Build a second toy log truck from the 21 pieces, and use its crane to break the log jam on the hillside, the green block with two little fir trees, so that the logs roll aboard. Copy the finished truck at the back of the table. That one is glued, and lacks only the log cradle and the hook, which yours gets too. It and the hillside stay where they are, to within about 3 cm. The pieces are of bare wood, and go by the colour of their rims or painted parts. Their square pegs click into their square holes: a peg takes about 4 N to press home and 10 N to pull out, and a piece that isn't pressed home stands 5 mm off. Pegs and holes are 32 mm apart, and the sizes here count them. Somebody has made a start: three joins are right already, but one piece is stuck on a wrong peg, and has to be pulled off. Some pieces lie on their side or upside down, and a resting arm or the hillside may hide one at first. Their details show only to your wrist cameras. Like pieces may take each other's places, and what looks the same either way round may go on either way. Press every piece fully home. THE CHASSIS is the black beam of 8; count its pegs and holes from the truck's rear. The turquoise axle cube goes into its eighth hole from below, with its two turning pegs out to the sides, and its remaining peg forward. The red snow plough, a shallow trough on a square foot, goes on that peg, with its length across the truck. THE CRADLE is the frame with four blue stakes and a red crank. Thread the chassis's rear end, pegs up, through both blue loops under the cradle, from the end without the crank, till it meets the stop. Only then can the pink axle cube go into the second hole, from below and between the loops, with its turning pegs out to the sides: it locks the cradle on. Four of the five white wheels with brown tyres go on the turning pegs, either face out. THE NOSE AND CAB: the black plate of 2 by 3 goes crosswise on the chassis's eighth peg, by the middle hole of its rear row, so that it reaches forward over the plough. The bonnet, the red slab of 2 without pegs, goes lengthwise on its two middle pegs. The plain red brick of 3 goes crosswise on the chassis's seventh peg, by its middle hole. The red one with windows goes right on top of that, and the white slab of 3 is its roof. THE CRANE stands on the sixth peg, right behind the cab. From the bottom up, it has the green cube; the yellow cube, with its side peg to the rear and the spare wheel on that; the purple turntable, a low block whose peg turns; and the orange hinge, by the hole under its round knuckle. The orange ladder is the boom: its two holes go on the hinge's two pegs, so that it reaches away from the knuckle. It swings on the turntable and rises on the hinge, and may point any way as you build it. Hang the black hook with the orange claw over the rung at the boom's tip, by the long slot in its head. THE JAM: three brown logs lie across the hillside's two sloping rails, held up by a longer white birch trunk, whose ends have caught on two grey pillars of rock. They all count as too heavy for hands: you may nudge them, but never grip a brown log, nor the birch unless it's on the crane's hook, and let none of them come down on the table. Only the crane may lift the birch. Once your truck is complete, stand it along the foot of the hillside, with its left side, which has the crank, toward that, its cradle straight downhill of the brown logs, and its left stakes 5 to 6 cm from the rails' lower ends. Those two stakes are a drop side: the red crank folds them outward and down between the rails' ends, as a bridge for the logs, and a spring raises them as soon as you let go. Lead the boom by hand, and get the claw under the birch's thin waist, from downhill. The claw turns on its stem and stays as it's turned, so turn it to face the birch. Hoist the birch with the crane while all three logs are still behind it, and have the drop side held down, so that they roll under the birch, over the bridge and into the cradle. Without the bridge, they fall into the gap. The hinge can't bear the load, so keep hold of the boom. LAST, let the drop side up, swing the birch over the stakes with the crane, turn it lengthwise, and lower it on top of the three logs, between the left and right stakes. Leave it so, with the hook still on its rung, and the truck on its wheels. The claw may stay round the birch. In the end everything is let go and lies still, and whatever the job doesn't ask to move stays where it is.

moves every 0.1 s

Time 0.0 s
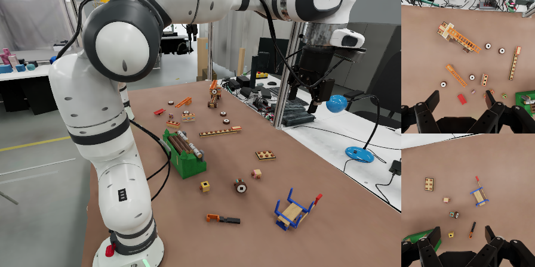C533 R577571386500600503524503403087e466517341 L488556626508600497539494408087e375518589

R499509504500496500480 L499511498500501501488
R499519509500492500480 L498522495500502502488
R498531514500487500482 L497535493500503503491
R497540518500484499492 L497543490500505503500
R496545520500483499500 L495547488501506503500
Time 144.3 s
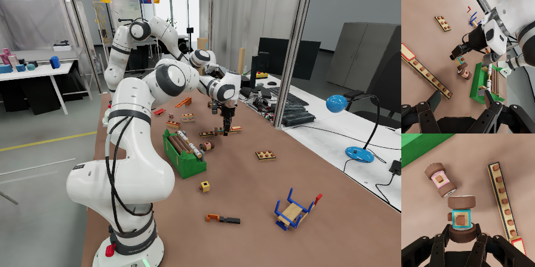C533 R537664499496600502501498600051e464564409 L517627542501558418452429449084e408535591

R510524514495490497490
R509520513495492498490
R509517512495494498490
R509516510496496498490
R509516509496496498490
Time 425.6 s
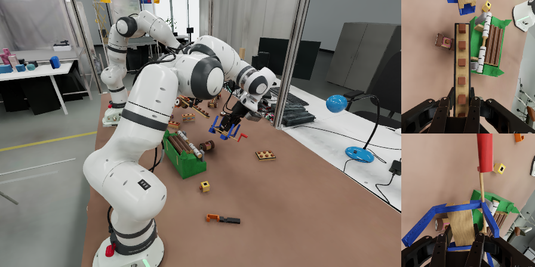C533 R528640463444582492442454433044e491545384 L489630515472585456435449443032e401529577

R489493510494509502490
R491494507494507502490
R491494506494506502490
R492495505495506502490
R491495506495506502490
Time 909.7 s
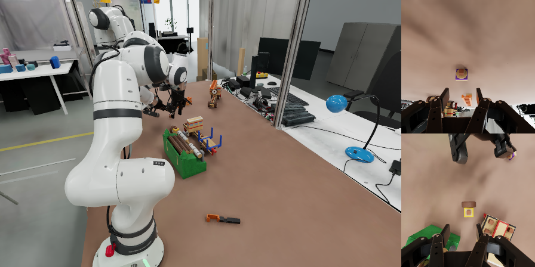C533 R463644514488599506561502579056e450542396 L439666581535569563412501548055e370517575

R498534515492501491500 L503512496498505503500
R500528512493501493500 L504511496498504502500
R501524509494501495500 L504511496497503502500
R502521507495501496500 L503510496497503502500
R502519506495501496500 L503510495497503502500
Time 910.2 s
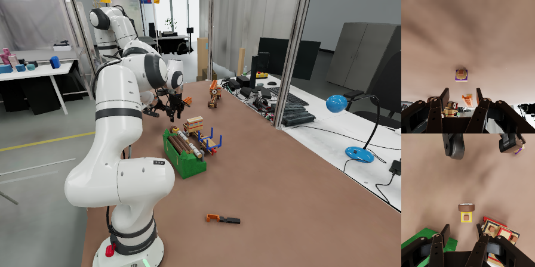C533 R461651517494600502561502579056e448549402 L439667581536569563413500549055e370517575

R502515504496501496500 L503510495498503502500
R501515504496501496500 L503510495498503502500
R500516503496501496500 L503510495498503502500
R500517503495501496500 L503510495498503502500
R501517503496502497500 L503510495498503502500
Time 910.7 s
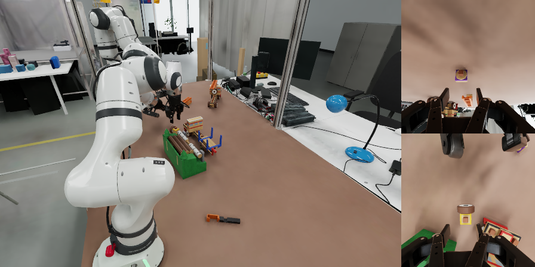C533 R461654518496600501560501580056e447551403 L439667581536569563413500549055e370517575

R502515503496502497500 L503509495498503502500
R503512502496502498500 L503508496498502501500
R503510501496501498500 L503506497
R503509501497501498500 L504504497
R503509501497501498500 L504503497
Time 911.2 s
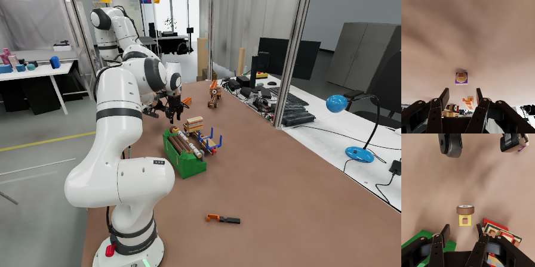C533 R460655519496600501561502579056e447553404 L439668581536570562414499551055e372517575

R503509500497501498500 L504503497
R503509500497501498500 L504503497
R503509500497501498500 L503502497
R503509500497501498500 L503502497
R503509500497501498500 L503502497
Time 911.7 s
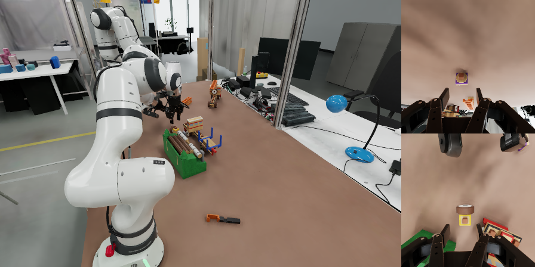C533 R461655519497600501561502579056e447553404 L439669581536571561414499551056e372517575

R502509501497501498500 L503502497
R501507501 L503502497
R501504502 L503502497
L503502497
L502501498
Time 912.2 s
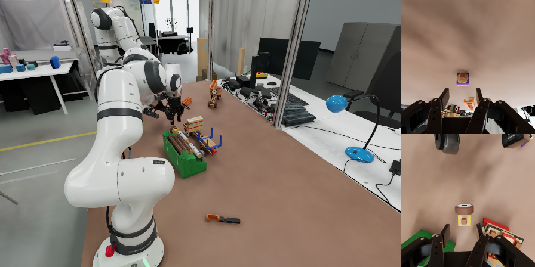C533 R461657519498600498561502579056e446555405 L439669580536571561414500551056e372518575

L501501498
hold
hold
hold
hold
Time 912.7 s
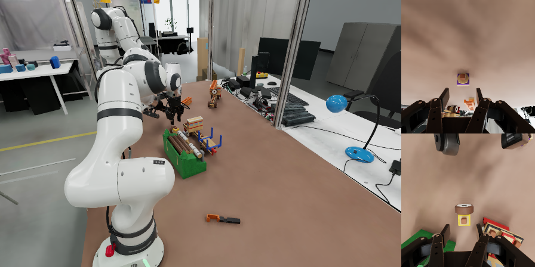C533 R461657519499600498561502579056e446555405 L440669580536571561414500551056e373518575

L503506503
L506513508
L508519512
L508522513
L507519511
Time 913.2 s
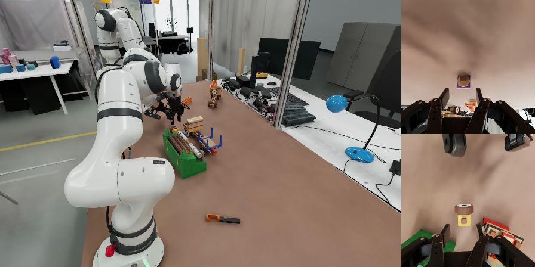C533 R461657519499600498561502579056e446556406 L442673583537570560415501552056e378519574

L506517509
L506514507
L506512507
L504509506
L504508505
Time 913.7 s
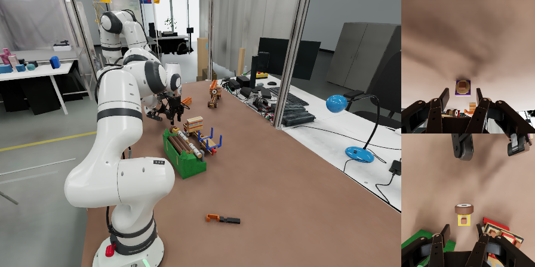C533 R461657519499600498561502579056e446556406 L443678585537570561414500552056e385521572

L504508505
L503506504
L503506504
L502506504
L502504503
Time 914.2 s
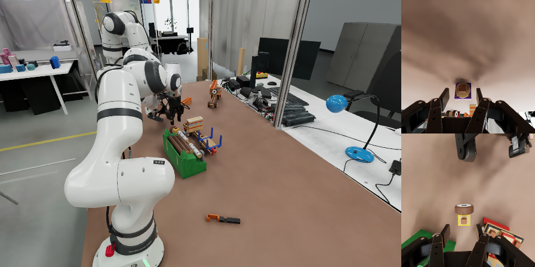C533 R461657519499600498561502579056e446556406 L444680587537570561414500552056e388523571

L501503502
L501501501
hold
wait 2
R499508500
R499516500
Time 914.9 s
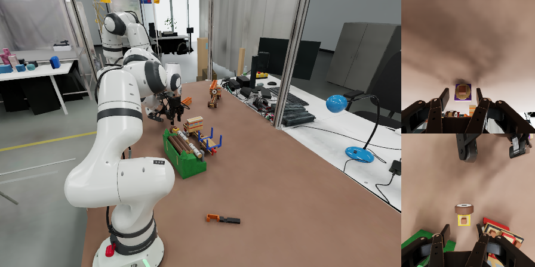C533 R461658519499600498561503579056e446556406 L445680587536571561414500551056e389523571

R498524500
R498527501501501501500
R498523503
R496520504503501501500
R495516504503501502500
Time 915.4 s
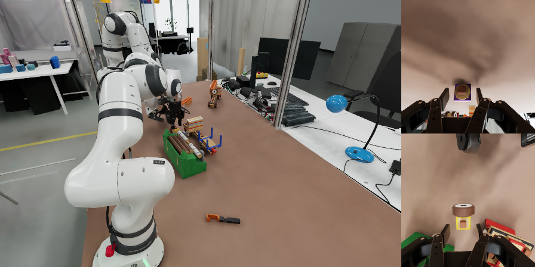C533 R462665518500600496562503579056e446559407 L445680587536571561414500551056e389523572

R494514503503501502500
R495511502503501503500
R495511502503501503500
R495512502502501503500
R494511501502501503500
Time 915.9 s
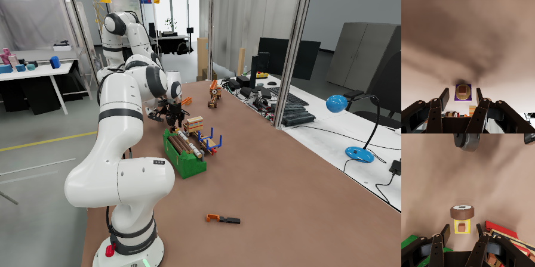C533 R462668518500600497562503579056e446560408 L445680587536571561414500551056e389523572

R494510502503501503500
R494509503503501503500
R494507502503501503500
R494506501502501503500
R494505501502501503500
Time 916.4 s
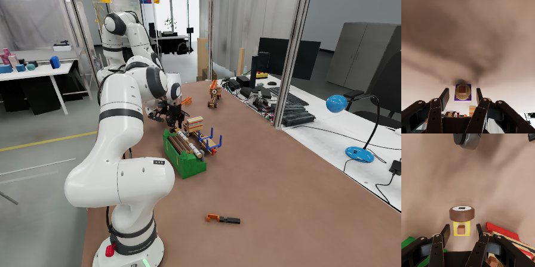C533 R462670518500600497562502579056e446561408 L445680587536571561414500551056e389523572

R494504501503501503500
R494504502503501503500
R494504501503501503500
R494504501502501503500
R494504500502501503500
R494504500502501503500
R494504500502501503500
R495504500502501503500
R495504500502501503500
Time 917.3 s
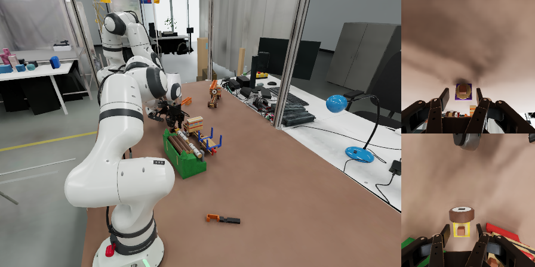C533 R462670519500600497562502579056e446561408 L445680587536571560414500551056e389523572

R495503500502501503500
R496502500502501503500
R496501500502501502500
R496501500
R496501500
R496501500
R496501500
R496501500
R496501500
R496501500
R496501499
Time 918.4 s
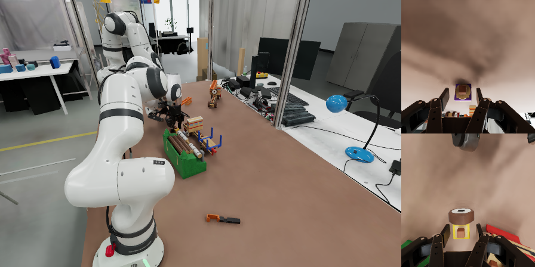C533 R461671519499600499562502578056e446561408 L445680587536571561414500551056e389523572

R497500498
R498499498
R499498498
R499496498 L500500501500499500460
R499495497 L500500501500499500460
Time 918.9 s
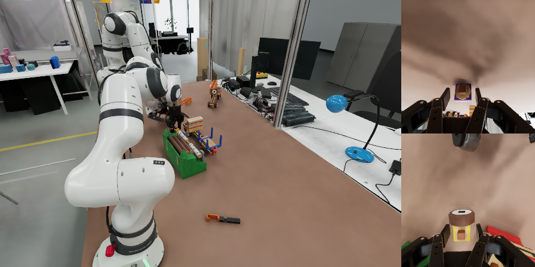C533 R461672519499600499562502578056e446561408 L445680587536571561414500551047e388523572

R499495497 L500497501500499500460
R499495497 L500494500500499500460
R499495497 L500487500500499500468
R499495497 L499481500500499500469
R499495497 L499477500500499500469
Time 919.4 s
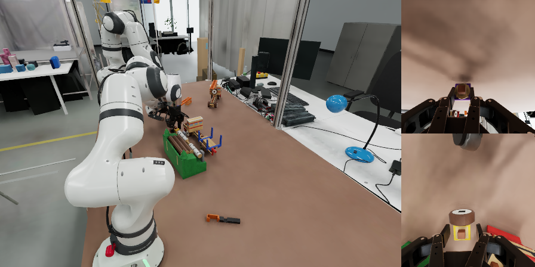C533 R461671519499600499563502578056e446561408 L445677587536571561414500551031e386522573

R499497498 L498477500
R499498498 L498479500
L497482501
L497485501
L497487501
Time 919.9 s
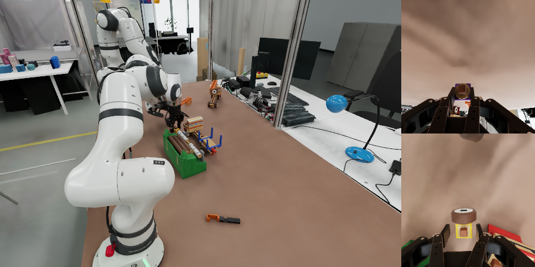C533 R460670518498600499563502578056e446559408 L445671587536571561414501551031e378519576

L498488500
L498489500
L498491500
L498494500
L498497500
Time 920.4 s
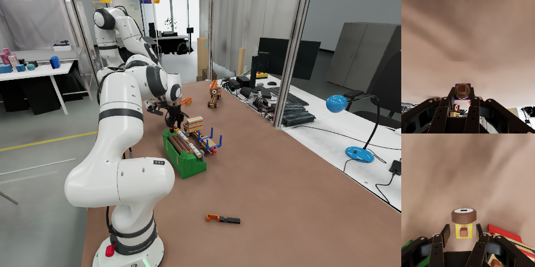C533 R460670518498600499563502578056e446559408 L445668587536571560414501551031e373518577

L499499500
hold
R500501501500499500460
R500501501500499500460
R500501501500499500460
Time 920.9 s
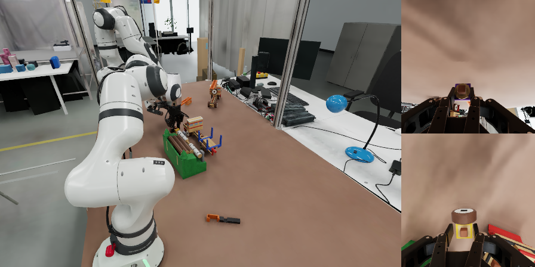C533 R460670518498600499563502578039e446559408 L445668587536571561414501551031e373517578

R501501501500499500460
R501501501500499500466
R501501501500499500469
R501501501500499500469
R501501501500499500469
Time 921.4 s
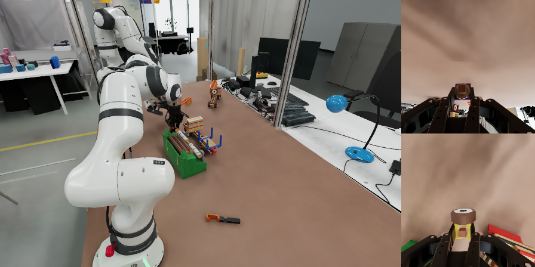C533 R460670518498600499562502578031e446559408 L444668587535571561413500550031e373517578

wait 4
R500498501
R500495501
R500488501
R500481501
R500470501
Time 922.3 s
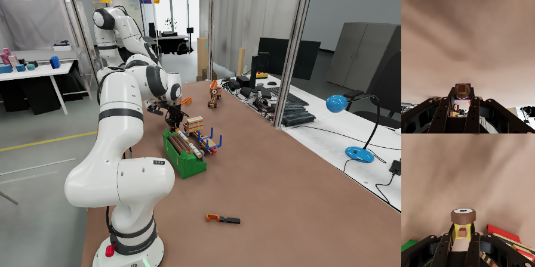C533 R460669519498600500562501579031e446559407 L445667587536571561413500550031e373517578

R500461499
R500455497
R501453496
R502464495
R504477494497501498490
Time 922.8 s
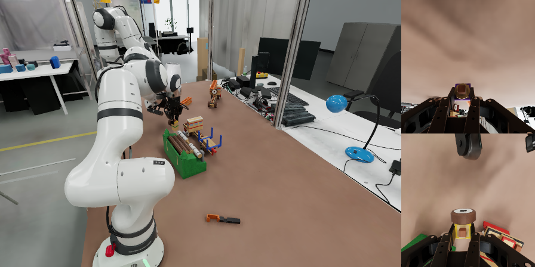C533 R459656520496600501562502579031e447554405 L445667587536571561413500550031e373517578

R505489494497501498490
R505495495497501497490
R505496496498501497490
R504496496498501497490
R504496496498501497490
R504496496498501497490
R504496496498501497490
R504496496498501497490
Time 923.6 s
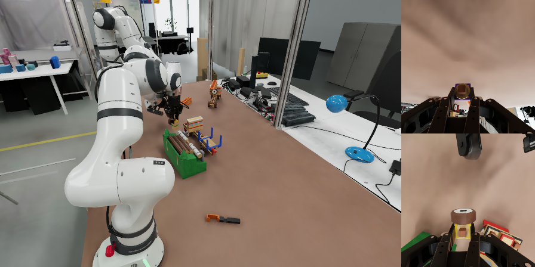C533 R460655519496600501561502579031e447553404 L445668587536571561413500550031e373517577

R503496496498501498490
R502496498
R501496499
R500496500
R500496500
R500496500
R500497500
R500497500
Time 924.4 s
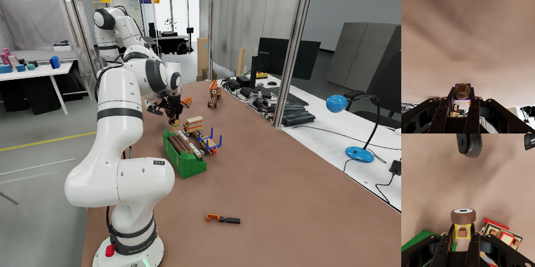C533 R460655519497600499562503579031e447553404 L445668587536571561413500550031e373517577

R500497500
R500498500
R500498499
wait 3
R501493495500504499490
R502488491500508499490
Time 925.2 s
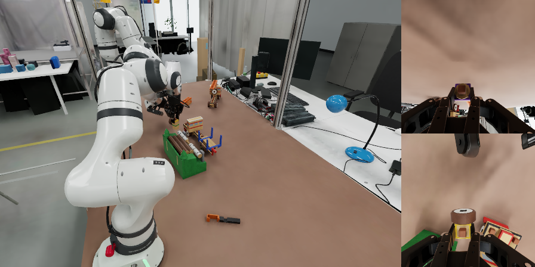C533 R461654519498600499564502577031e447553404 L445668587536571561414500550031e373517577

R504479483499515499490
R505472476499521500490
R506472472499524500490
R506474472499526501490
R505479473499527501490
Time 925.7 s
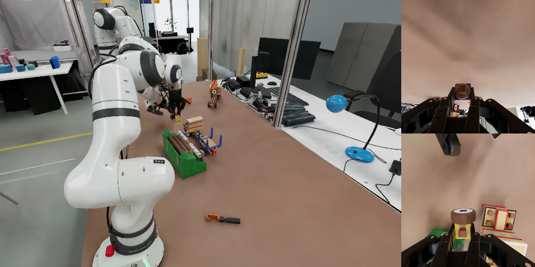C533 R464644514499600499582502557031e446546399 L445668587536571561414500550031e373517577

R505484475499527501490
R505487477500527501490
R504488479500527500490
R504489481500527501490
R503489482500527501490
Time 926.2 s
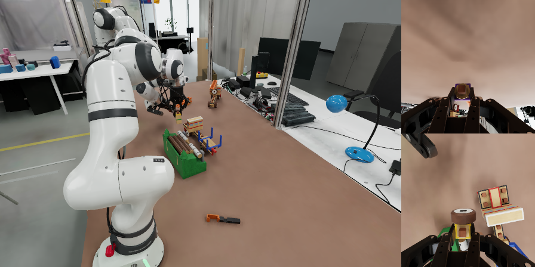C533 R467638508499600499597501525031e446540394 L445668587536571561414500550031e373517577

R504489483500527501490
R504489484500527501490
R504490485500527501490
R503491485500527501490
R503492486500527501490
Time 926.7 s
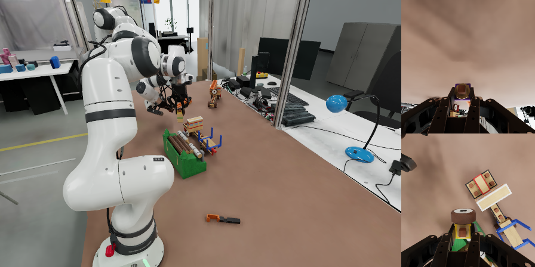C533 R471633505499600499600501490031e446537391 L445668587536571561414500550031e373517577

R503493487500527501490
R503493488500527501490
R503493489500527501490
R503494489500527501490
R502495490500527501490
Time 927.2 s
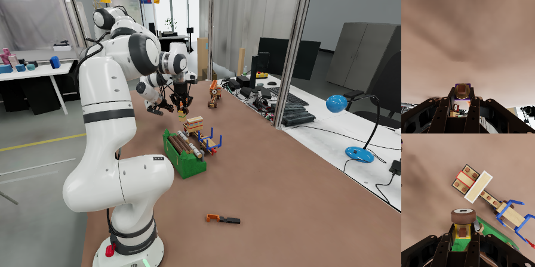C533 R474630502500600499590500457031e445535388 L445668587536571561414500550031e373517577

R502495491500527501490
R502496491501527501490
R502496492501527501490
R502497493501527502490
R502498494501527502490
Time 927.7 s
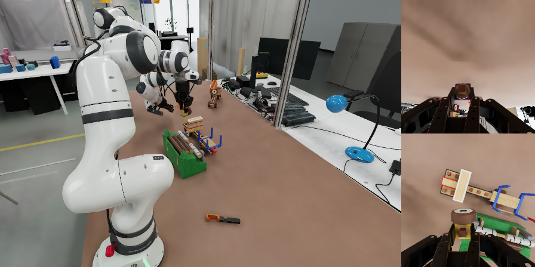C533 R477628500501600499570499428031e445534387 L445668587536571561414500550031e373517577

R502499494501527502490
R501499495501527502490
R500500496501527503490
R500500497501527503490
R501501498501527503490
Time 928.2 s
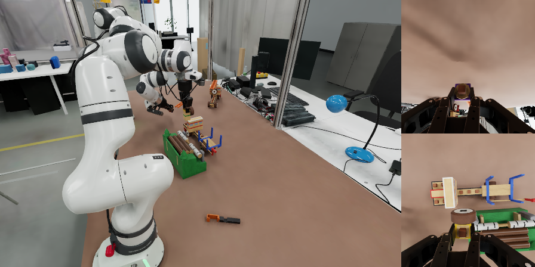C533 R481627499501600499541499409031e445534387 L445668587536571561414500550031e373517577

R501502499501527502490
R501503500501527502490
R502505501501528502490
R502507502501528502490
R503509504500527502490
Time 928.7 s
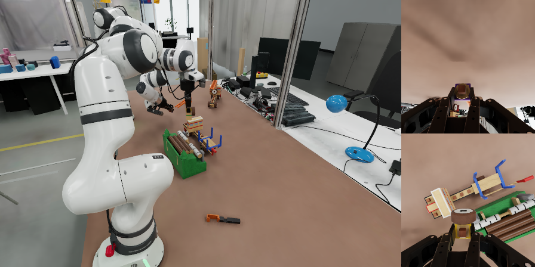C533 R483626498501600500510499401031e445533386 L445668587536571561414500550031e373517577

R504510505500527501490
R505510507500527501490
R505510509501527501490
R505510511501527501490
R506509512501527500490
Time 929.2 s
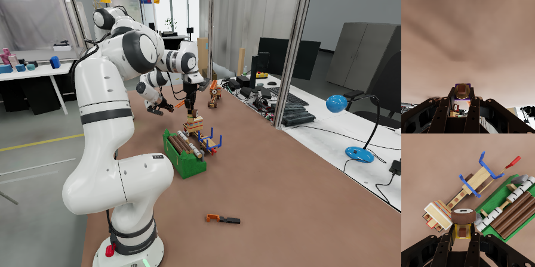C533 R487628497500600499472499404031e445535388 L445668587536571561413500550031e373517577

R506510514501527500490
R507511515501527500490
R507512516500527500490
R508513516500527500490
R508515518500527500490
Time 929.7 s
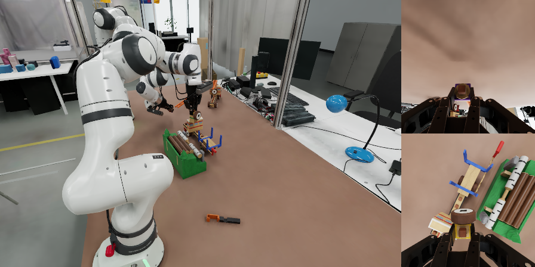C533 R490630499500600499443499418031e444538391 L445668587536571561413500550031e373517577

R509517519501527500490
R510519521501525500490
R510520521501522501490
R510519521501519501490
R507516518501513501490
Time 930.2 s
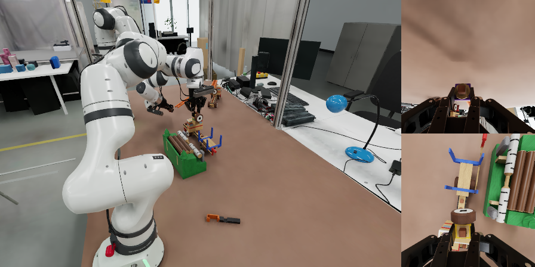C533 R494636503501600500420500440031e444543396 L445668587536571561413500550031e373517577

R505514517500510501490
R503512516500507501490
R502512516501507501490
R502512516501506501490
R502513515501506502490
